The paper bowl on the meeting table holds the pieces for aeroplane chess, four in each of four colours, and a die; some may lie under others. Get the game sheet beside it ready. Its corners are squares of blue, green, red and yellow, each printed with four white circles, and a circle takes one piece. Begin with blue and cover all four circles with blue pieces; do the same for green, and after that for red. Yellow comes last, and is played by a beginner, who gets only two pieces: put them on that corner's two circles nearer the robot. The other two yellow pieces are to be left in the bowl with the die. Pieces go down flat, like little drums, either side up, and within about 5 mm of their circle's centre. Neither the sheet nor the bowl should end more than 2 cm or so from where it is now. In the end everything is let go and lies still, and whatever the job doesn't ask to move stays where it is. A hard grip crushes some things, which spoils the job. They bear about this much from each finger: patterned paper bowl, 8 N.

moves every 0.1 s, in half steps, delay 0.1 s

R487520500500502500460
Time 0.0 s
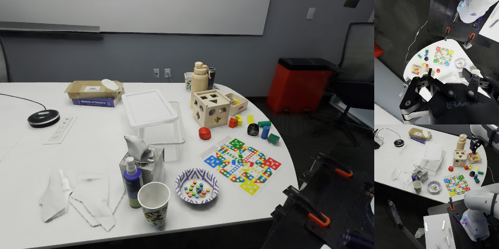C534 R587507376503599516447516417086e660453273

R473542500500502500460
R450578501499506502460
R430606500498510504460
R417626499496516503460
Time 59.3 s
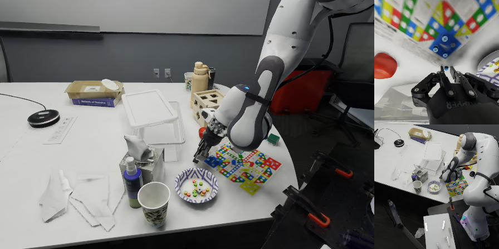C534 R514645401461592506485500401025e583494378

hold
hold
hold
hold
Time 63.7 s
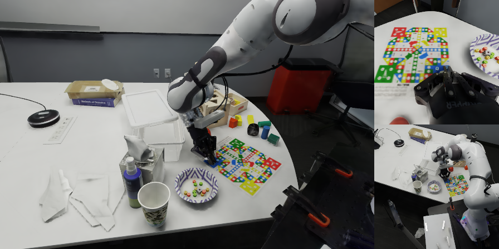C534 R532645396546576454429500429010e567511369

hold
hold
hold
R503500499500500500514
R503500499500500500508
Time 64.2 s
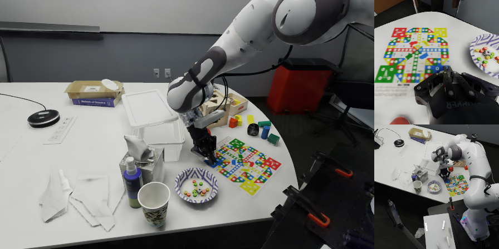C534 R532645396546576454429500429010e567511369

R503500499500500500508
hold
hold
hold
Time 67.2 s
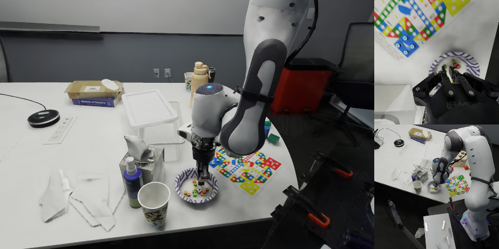C534 R517642370501600500510499400018e565478354

hold
hold
hold
hold
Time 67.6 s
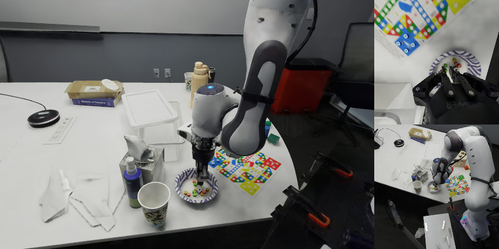C534 R517642370500600500511500401018e564478354

hold
R500504500
R502510501
R502514501
R502518501
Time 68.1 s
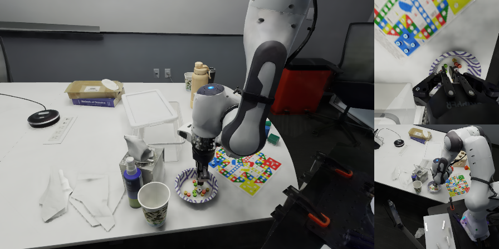C534 R517643370500600500511500401018e564479354

R501520498
R500518500
R498512499
R497508501
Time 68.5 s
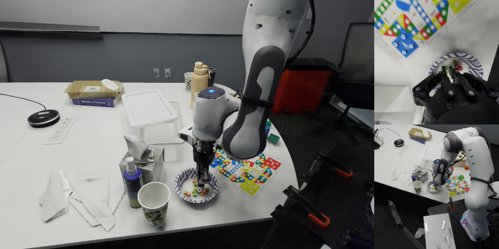C534 R518645370500600500511500401018e563481354

R497504501
hold
hold
hold
R497500501500502500482
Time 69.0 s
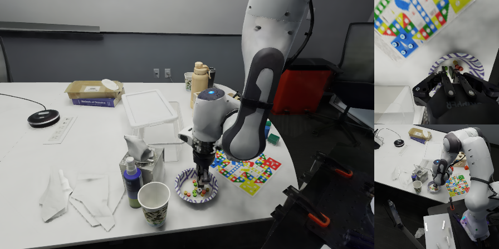C534 R518646370500600500511500401018e563481354

R500500500500502500482
R500500500500502500485
R500500500500502500490
R500476500500502500490
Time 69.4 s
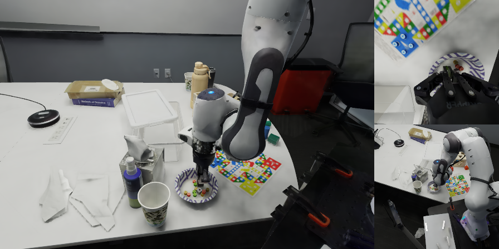C534 R517646370500600500511500401010e564480354

R500450500500502500490
R510414515
R524382528
R557394559
R588416587497504494490
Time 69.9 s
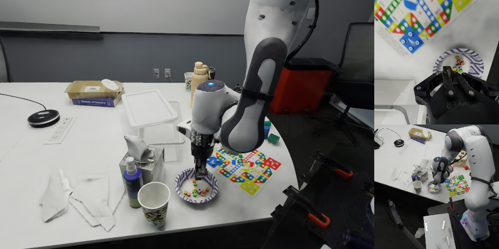C534 R516637375498600501510502401010e568476356

R606450603497504494490
R612476606496504495490
R606490603495504497490
R597494598495504497490
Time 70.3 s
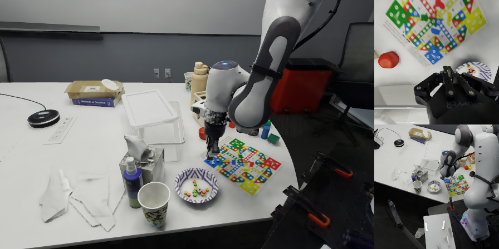C534 R530632394499600502506502400010e579471362

R589496601495504497490
R582500606495504497490
R578504611495504497490
R574508613494504499490
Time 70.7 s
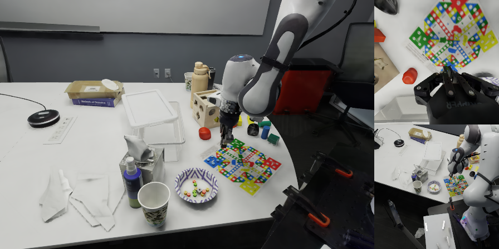C534 R545632412500600503503503400010e589472370

R571522610494502499490
R568534608493502501490
R546556576493502501490
R524574549493502501490
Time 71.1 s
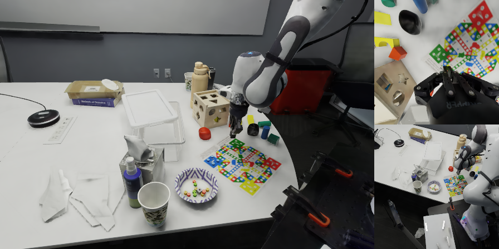C534 R557635429501600503502503400010e597477377

R502572517493502501490
R491564504493500501490
R490540502
R492520503
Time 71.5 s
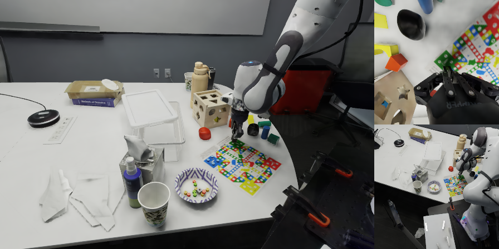C534 R558645431501600501501501400010e598485381

R494504503
R495498502
R495496502
R495496502
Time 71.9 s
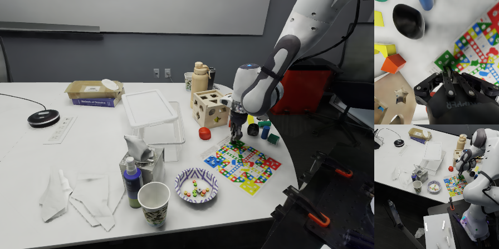C534 R558646432500600501501501400010e598487382

R496496498
R498498495
R501498494
R502498496
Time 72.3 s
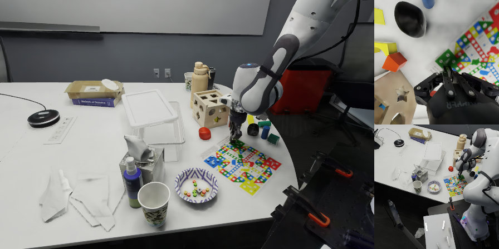C534 R557646432500600500501500400010e598487382

R501498498
hold
hold
hold
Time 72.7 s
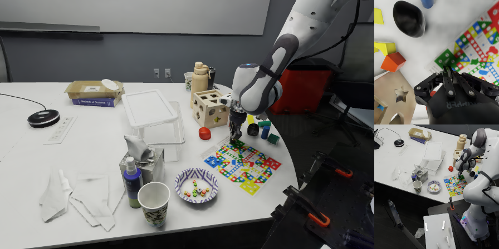C534 R557646431500600499501499400010e598487382

hold
R503498499500500500520
R503498499500500500520
R503476499500500500520
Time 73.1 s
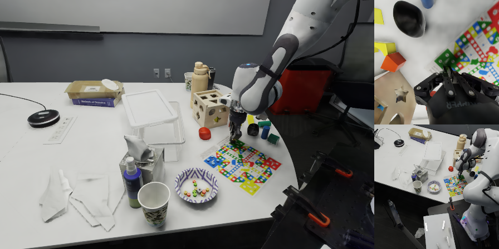C534 R557646431500600499501499400020e598487382

R503454499500500500510
R495416488500504500500
R491386475500510500500
R471390435500528500500
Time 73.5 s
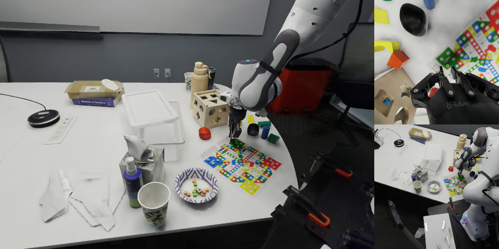C534 R555639433500600500500500400030e598482380

R455404400499546497500
R443440371499564497500
R433468357500576496500
R431486360502584496500
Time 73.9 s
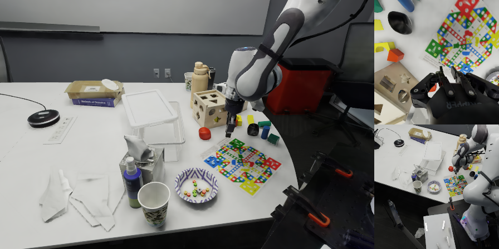C534 R545629418500600497475497403030e592473372

R433492370505586498500
R432494379507588499500
R436492385507588499500
R435490387507590499500
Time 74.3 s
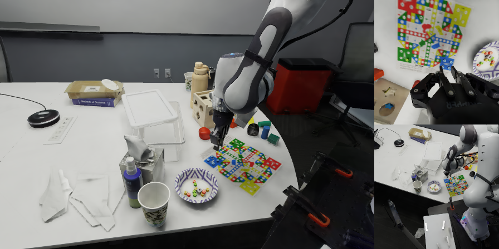C534 R533631398501600497437498422030e579470361

R434490389507590499500
R433490391507586499500
R431492390507582499500
R438514402509564500500
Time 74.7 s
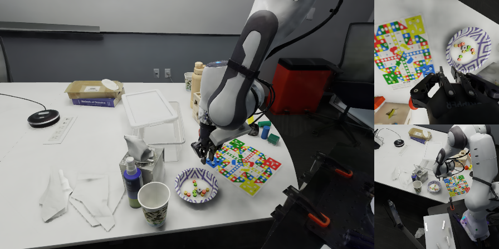C534 R520631379501600496411499455030e568470349

R445536415508548502500
R469564452508530502500
R489588487508518502500
R499588515506512501500
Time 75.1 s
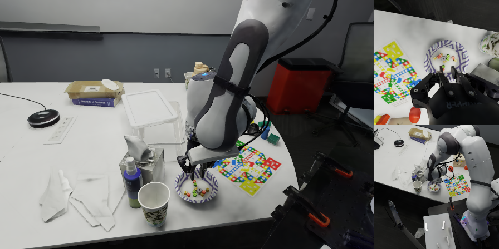C534 R513636365501600497404500470030e560473341

R500578527506510501500
R493552526505508503500
R489530521507508504500
R489514517506506505500
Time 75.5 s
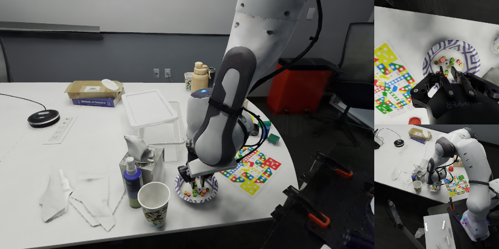C534 R514645367502600497404501472030e556480342

R492506516505506503500
R494504512505506503500
R495504513505506503500
R497506510505504503500
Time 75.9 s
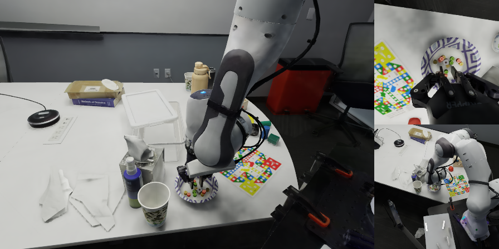C534 R513645368501600498404500473030e556481343

R499506506
R501506503
hold
hold
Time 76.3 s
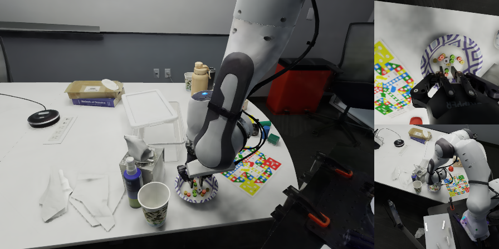C534 R514646368500600500403500475030e556482343

hold
hold
hold
hold
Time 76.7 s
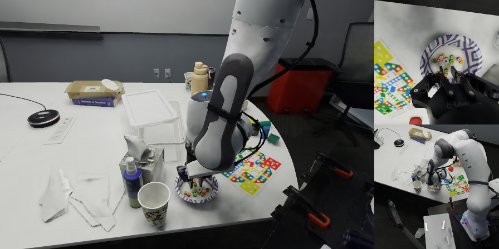C534 R513646369500600500403500475030e555482342

hold
R500498500500500500469
R500498500498500499469
R500498500498500499473
R500498500498500499483
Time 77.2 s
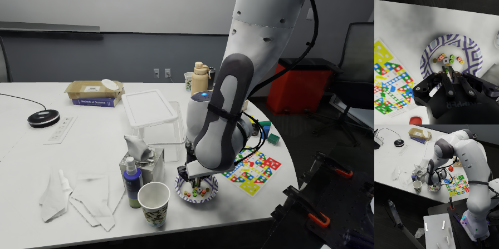C534 R513646369500600500403500474011e555482342

R503498499498500499489
R503498499498500499489
R503472499498500499489
R503448499
R518416516
R538390531
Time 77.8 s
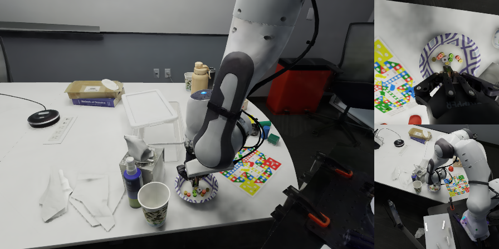C534 R512643370499600501403500474011e557479343

R573406559
R600430577
R617462591496494498490
R623484596496494498490
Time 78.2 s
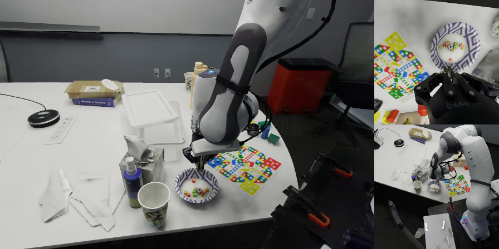C534 R521633382500600501403500476011e564472347

R617494595496492498490
R607496592497492501490
R599498592497492501490
R595500590496492503490
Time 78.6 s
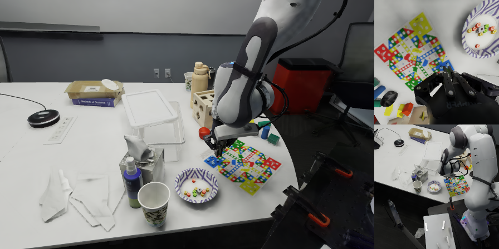C534 R539634400501600501403502476011e574471357

R591502593498492504490
R589504598498492504490
R583516600496492503490
R580530598496492503490
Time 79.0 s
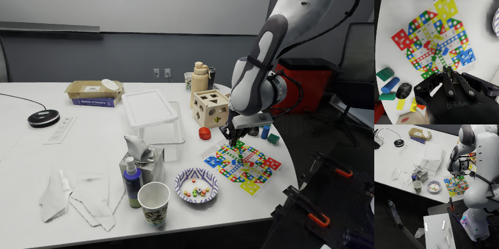C534 R555633415501600501403501475011e583472366

R554554573496492503490
R532572551496492503490
R506576523496492503490
R489570508496492503490
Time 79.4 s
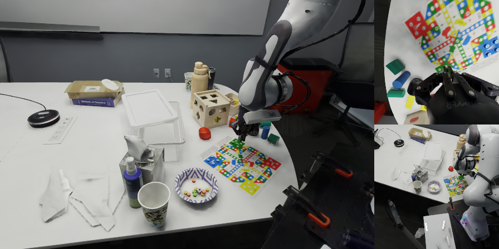C534 R565640425501600500403501475011e589477373

R480548503498494504490
R482528504501494503490
R486512506503494504490
R488504505503494504490
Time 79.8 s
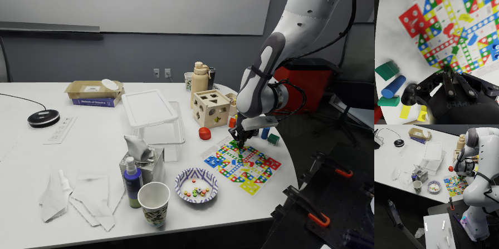C534 R564646425501600499403501474011e588483376

R489502503503494504490
R490504502501494503490
R493504501
R495504502
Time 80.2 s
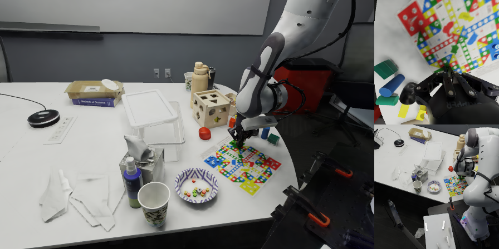C534 R563646425501600499404501472011e588483376

R497504501
hold
hold
hold
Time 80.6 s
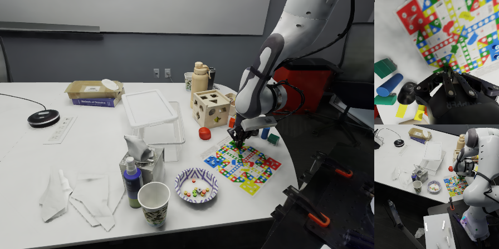C534 R563646425501600499404500471011e588484376

hold
hold
R500498500500502500514
R500498500500502500508
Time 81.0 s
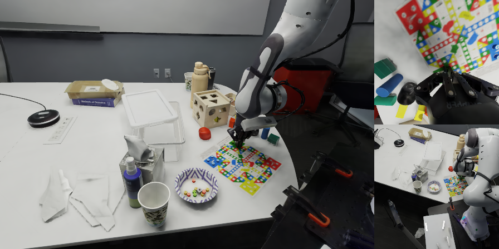C534 R563646425500600499404500472011e588484376

R500476500500500500508
R498454499
R475436474500504500500
R453420444500508500500
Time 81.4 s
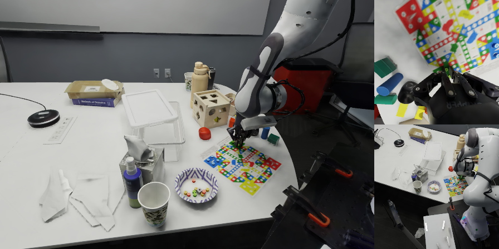C534 R562644427499600500404499472018e587482375

R430430405498514499500
R415444379497520496500
R408460366498524495500
R409468367498526495500
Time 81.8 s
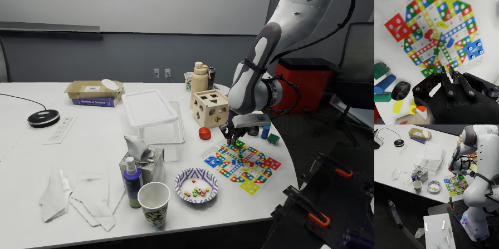C534 R548638414498600499403498478018e581477368

R415472377500528496500
R420474386503528495500
R423474392503530495500
R423474392503530495500
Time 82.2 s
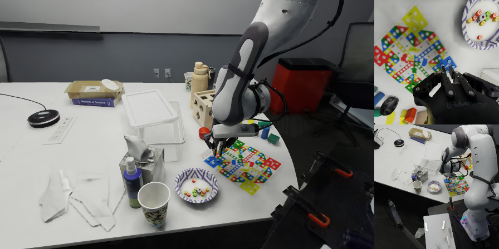C534 R531637396498600498401498489018e570475357

R422474394502528496500
R422476394502528496500
R435476409502524496500
R442478425503520495500
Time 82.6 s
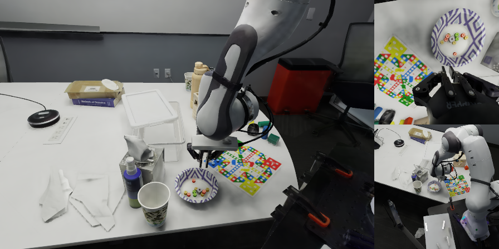C534 R516636378498600499400498501018e561474345

R469480456503514495500
R490482481501510494500
R505486498500508496500
R512486504498508495500
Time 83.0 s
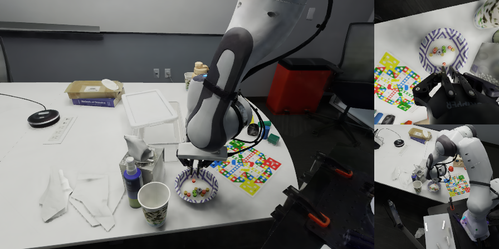C534 R512636374498600500400498503018e559474340

R510486503498508495500
R508486497498506495500
R505486496497504496500
R503488495
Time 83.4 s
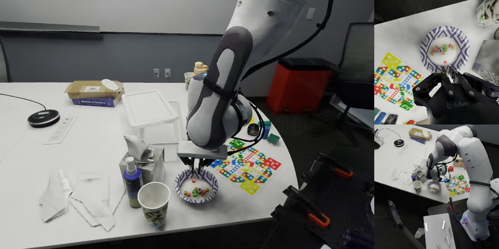C534 R513635375499600500400499506018e559474340

R502492496
R504496497
R505500498
R505502498
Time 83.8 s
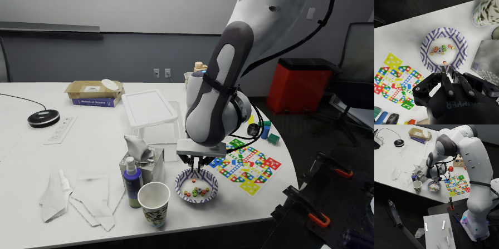C534 R513634374500600499400500507018e559473339

R505502498
R505502498
R504502500
hold
hold
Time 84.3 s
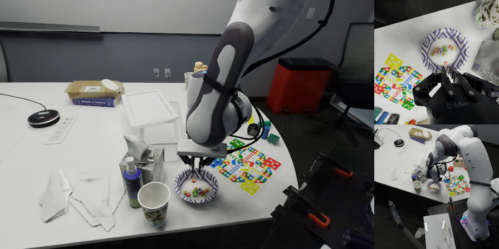C534 R513634374500600499400500506018e559473339

hold
hold
R498504483502502501500
R496508464
